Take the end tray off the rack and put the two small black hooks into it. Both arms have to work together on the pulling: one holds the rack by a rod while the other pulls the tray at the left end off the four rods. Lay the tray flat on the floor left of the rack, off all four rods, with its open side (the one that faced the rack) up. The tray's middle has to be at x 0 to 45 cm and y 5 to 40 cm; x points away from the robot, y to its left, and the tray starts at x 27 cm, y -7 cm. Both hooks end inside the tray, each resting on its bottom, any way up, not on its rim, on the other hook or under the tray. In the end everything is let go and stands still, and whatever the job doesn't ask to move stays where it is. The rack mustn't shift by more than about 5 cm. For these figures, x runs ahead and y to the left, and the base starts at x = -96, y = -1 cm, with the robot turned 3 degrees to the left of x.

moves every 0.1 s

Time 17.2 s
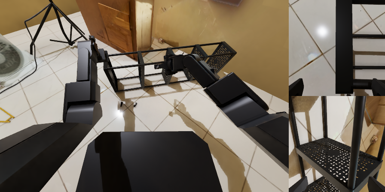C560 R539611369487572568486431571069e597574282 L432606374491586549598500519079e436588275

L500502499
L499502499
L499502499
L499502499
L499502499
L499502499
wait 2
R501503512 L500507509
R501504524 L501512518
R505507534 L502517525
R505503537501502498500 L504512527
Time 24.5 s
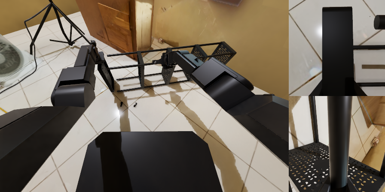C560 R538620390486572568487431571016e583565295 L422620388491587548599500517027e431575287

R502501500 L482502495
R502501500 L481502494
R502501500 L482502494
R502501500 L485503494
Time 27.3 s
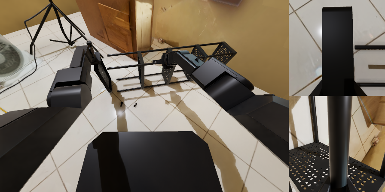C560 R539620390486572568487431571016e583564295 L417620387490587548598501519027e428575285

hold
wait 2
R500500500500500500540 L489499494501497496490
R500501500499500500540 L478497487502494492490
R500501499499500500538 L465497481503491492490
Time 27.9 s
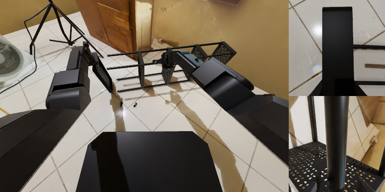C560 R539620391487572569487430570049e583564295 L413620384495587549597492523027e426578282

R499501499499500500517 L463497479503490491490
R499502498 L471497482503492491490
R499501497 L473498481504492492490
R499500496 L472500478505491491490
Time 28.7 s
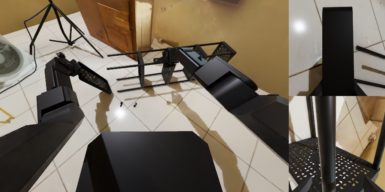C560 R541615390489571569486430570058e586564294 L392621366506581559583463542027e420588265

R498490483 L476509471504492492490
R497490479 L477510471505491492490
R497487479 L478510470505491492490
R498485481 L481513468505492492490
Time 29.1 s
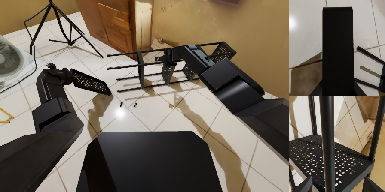C560 R542609384489572569487430571058e591566291 L384625354509576565571449549027e420594255

R497484481 L483514469506492493490
R498485480 L483515468506492493490
R497493485 L492511480503495495490
R498494487 L495513481503495495490
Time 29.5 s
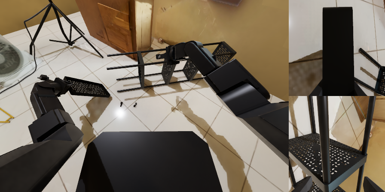C560 R542602381488571569487430570058e595567289 L378630343509571570563441551027e421598247

R499494484 L496514478506494493490
R499490482 L495521469506492492490
R499495486 L503524476502495494490
R497499489 L507523480503496494490
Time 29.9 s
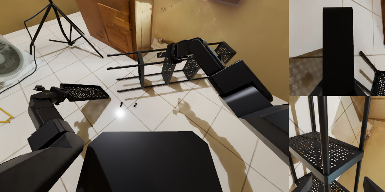C560 R542597377488571569487430570058e597567287 L374635333507564576552432552027e423602238

R498502490 L505519481507495493490
R499502489 L502526471507493492490
R499503491 L505527475502495493490
R498505492 L509528477502495493490
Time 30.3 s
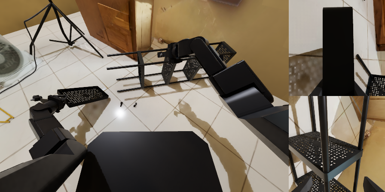C560 R543595376488571570487429570058e598568286 L372639324504556583544425549027e427604231

R498507493 L509526479506495492490
R498507493 L509534471506493491490
R498507493 L510535475501495492490
R498507493 L514534478502496492490
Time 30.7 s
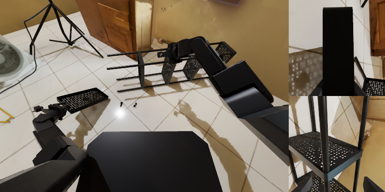C560 R543595375488571570487429570058e598568286 L372645315501548587535418545027e430606225

R498507494 L513530480506495493490
R498507494 L512537472506493492490
R498508494 L514536476502496492490
R498508493 L516536479501497492490
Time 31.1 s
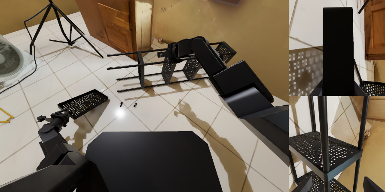C560 R543595375488571570487429570058e598568286 L372653307497541591528413540027e432607220

R498508494 L515529483505496493490
R498508494 L513526486502496494540
R498508494 L513525488498498494540
R499508493 L510519496497499495540
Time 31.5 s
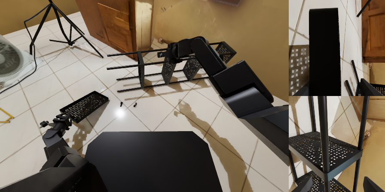C560 R543595375488571570487429570058e598568286 L373658303495537593523410537052e433607219

R499507494 L508520499495499494540
R499506495 L504527499490497492533
R499504496 L500529501488496491520
R499504496 L497526504488496490506
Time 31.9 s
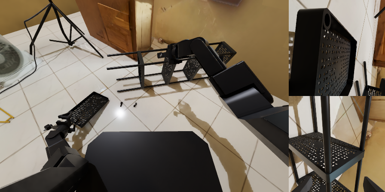C560 R542596375488571569487430570058e598568286 L372669299494552585511415552098e431606219

R499504496 L494523509488496491500
R499504496 L494521510489497492500
R499504497 L498521508490498492500
R500502498 L502514506494499494500
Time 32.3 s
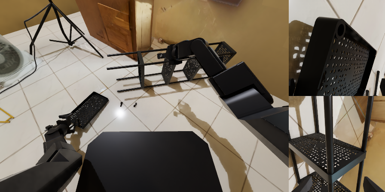C560 R542597374487572568487431571058e598569286 L368676298494565576500424565099e426604223

L505509501497500496500
L506507498498500497500
L505506498498500497500
L505505495
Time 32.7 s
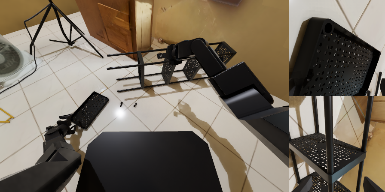C560 R542597374487572568487431571058e598569286 L368678297496567574497426567099e425604224

L505504493
L506505490
L506505489
L508506492
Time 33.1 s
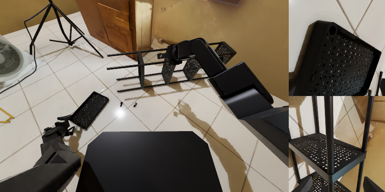C560 R542597374487572568487431571058e598569286 L367677294495567574498426567099e425604222

L511508493
L513509492
L513509493
L512509496
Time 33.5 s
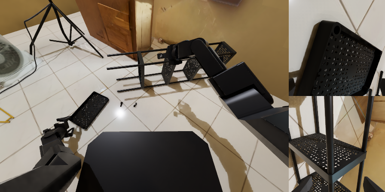C560 R542597374487572568487431571058e598569286 L367677292495567574498426567099e426605220

L512508498
L512508499
L512508499
L512509499
L512509499
L512509499
L512509499
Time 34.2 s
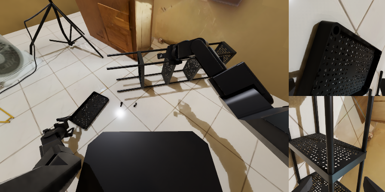C560 R542597374487572568487431571058e598569286 L367676292495567574498426567099e426605220

L512509499
L511508499
L506505499
L503503499
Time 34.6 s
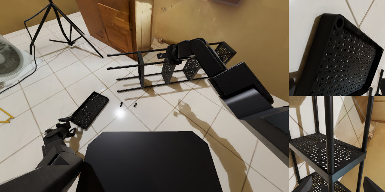C560 R542597374487572568487431571058e598569286 L369678292496567574497426567099e427605220

L502503498
L502503499
L502503498
L501502499
L501502499
L501502499
L501502499
L501502499
L501502499
L501502499
L501502499
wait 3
L500489500
L501477500
L501465505501502504500
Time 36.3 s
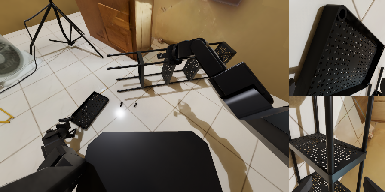C560 R542597374487572568487431571058e598569286 L372675291499569572495428569099e431606219

L501459509501504506500
L510466514498509509460
L521475518497514511460
L536490524495519511466
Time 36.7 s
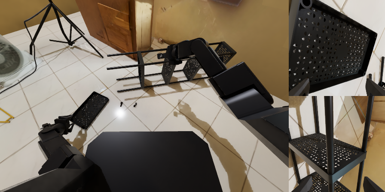C560 R542597374487572568487431571058e598569286 L378665295502572569512431572058e437608218

L543500526493523512487
L548505528493524512500
L548506528493524512500
L549506528493525511500
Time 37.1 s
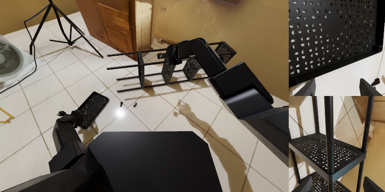C560 R542597374487572568487431571058e598569286 L396669304511582557546445570051e440608219

L548506529492525512500
L548504532493524512500
L551502537494524511500
L551500542495525511500
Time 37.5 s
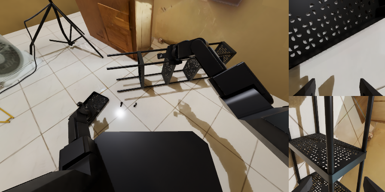C560 R542597374487572568487431571058e598569286 L411673309512590541573464558051e440609222

L551499544495525510500
L551503539494525510500
L553506536493525510500
L553506535492524510500
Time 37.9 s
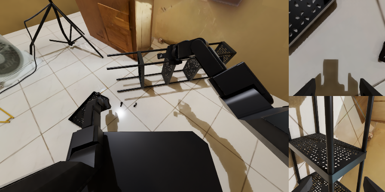C560 R542597374487572568487431571058e598569286 L429676321508596528593483532051e440608233

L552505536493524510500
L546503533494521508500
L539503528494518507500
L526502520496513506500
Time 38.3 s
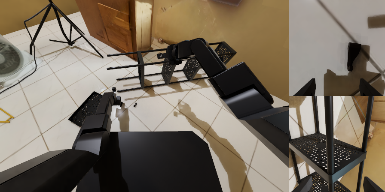C560 R542597374487572568487431571058e598569286 L446679331502599516600497505051e443604249

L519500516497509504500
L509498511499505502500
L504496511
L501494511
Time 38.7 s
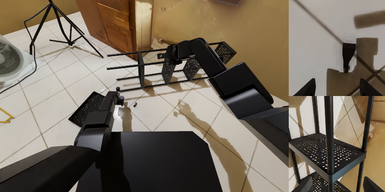C560 R542597374487572568487431571058e598569286 L451680332500599512600500497051e444603253

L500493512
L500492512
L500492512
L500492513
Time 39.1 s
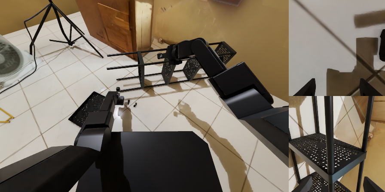C560 R542597374487572568487431571058e598569286 L451681331500599512600500497051e444603253

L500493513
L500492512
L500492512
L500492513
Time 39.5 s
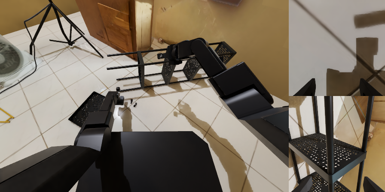C560 R542597374487572568487431571058e598569286 L451681331500599512600500497051e444603253

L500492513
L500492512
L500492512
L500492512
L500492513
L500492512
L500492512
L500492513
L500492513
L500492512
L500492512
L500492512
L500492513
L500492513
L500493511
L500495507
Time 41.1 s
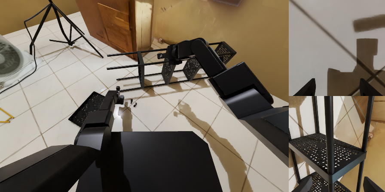C560 R542597374487572568487431571058e598569286 L451680333500599513600500497051e445603254

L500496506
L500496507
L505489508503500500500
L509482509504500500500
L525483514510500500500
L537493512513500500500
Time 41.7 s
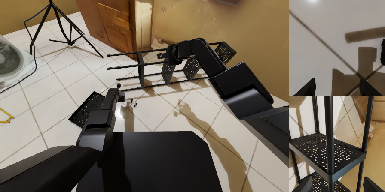C560 R542597374487572568487431571058e598569286 L454675337499598519600501498051e446603254

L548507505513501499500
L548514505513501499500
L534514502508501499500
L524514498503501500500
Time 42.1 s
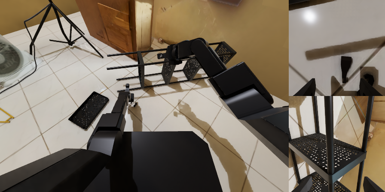C560 R542597374487572568487431571058e598569286 L472677342501592538600500498051e456605252

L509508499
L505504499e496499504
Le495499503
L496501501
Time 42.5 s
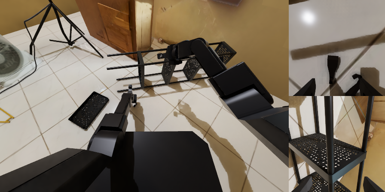C560 R542597374487572568487431571058e598569286 L476678341502592539600499497051e457604252

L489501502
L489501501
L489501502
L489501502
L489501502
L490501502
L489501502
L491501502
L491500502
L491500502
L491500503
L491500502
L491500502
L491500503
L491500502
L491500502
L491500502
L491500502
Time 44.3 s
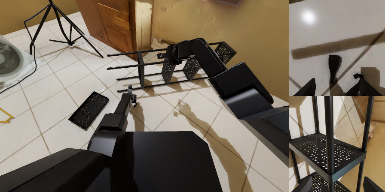C560 R542597374487572568487431571058e598569286 L476679341502592539600499497051e457604252

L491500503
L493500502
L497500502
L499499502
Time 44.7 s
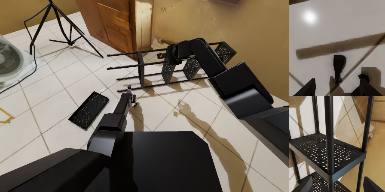C560 R542597374487572568487431571058e598569286 L474679341501592539600500497051e456604252

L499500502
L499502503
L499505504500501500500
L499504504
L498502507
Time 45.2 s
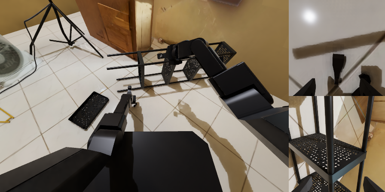C560 R542597374487572568487431571058e598569286 L474681340501593538600500496051e456604253

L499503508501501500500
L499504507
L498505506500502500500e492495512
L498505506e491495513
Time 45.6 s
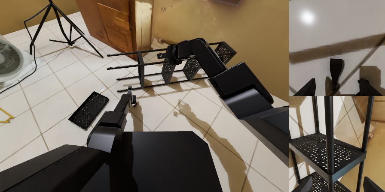C560 R542597374487572568487431571058e598569286 L475683341503592538600499495051e455603256

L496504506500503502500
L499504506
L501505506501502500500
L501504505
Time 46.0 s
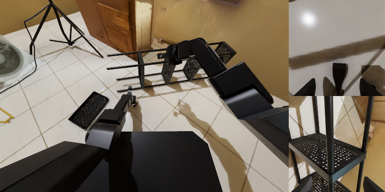C560 R542597374487572568487431571058e598569286 L474685342503592539600500492051e454601260

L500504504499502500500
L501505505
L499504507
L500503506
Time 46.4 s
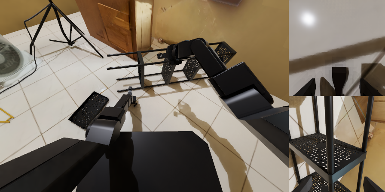C560 R542597374487572568487431571058e598569286 L474688343503592539600500491051e454599263

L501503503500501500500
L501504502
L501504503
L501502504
